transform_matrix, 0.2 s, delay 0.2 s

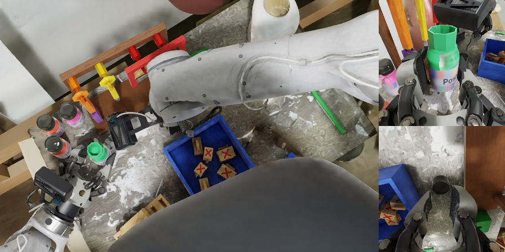R 411 -33 61, 8 11 -99, 100 -3 8, 27. L 385 110 101, 58 -81 8, -81 -58 0, 41. Camera 181 7 1022, 19 -8 -98, -38 -92 0
right matrix: 0.023 0.997 0.080 0.411 0.994 -0.032 0.109 -0.033 0.111 0.077 -0.991 0.061; gripper: 0.027
left matrix: -0.043 -0.815 0.578 0.385 0.066 -0.579 -0.812 0.110 0.997 0.003 0.078 0.101; gripper: 0.041

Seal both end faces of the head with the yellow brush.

right matrix: 0.216 0.951 0.220 0.412 0.931 -0.268 0.246 -0.015 0.293 0.152 -0.944 0.092; gripper: 0.025
left gripper: 0.000
